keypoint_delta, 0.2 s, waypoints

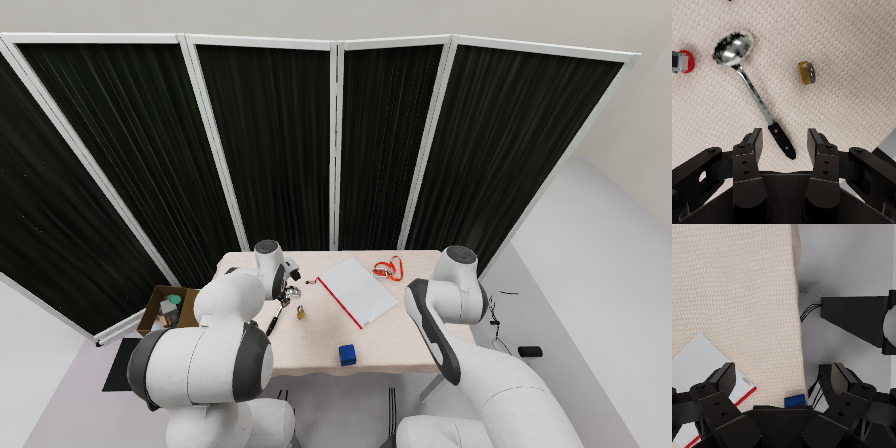R 315 851 417, 1 100 -1, -8 0 -100, 85. L -196 993 555, 1 100 1, 64 0 -77, 42. Camera 1158, 1 71 70, 100 -2 0

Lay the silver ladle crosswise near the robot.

L500544539512498502486500489
